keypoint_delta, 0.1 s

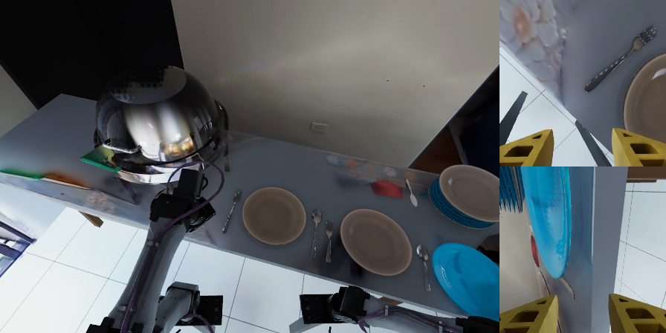R 688 821 56, 24 46 85, -11 89 -45, 30. L -131 660 338, 5 91 40, 79 -29 54, 36. Camera 850, 2 77 63, 100 -3 0

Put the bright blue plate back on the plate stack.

R534505485515487499514482510 L500500500503499502496502497
